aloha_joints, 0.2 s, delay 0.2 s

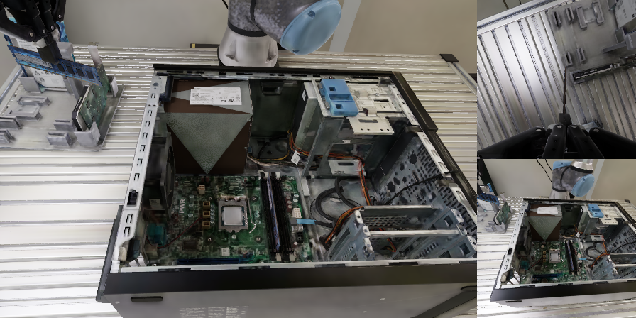R joints 29 -95 111 -106 -90 -129, 332 -321 231, -1 0 -100, -92 39 0, 1. Camera 719 -130 462, -64 12 -76, 10 99 7
[0.502, -1.651, 1.941, -1.853, -1.565, -2.253, 0.01]

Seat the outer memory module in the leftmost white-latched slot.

[0.751, -1.750, 1.929, -1.741, -1.559, -1.506, 0.00]
